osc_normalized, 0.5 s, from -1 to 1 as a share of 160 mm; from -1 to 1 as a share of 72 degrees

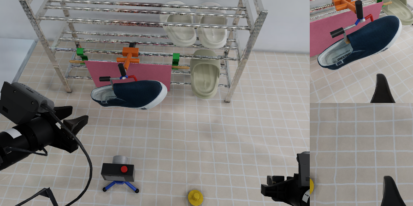R 211 -276 190, 55 3 -83, 4 -100 -1, 40. L 273 208 324, 76 -41 -50, -47 -88 1, 40. Camera 10 11 764, 58 5 -81, 8 -100 0

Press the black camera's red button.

[0.000, 0.003, 0.004, 0.000, -0.002, 0.000, 0.20, 0.000, 0.000, 0.000, 0.000, 0.000, 0.000, 0.20]
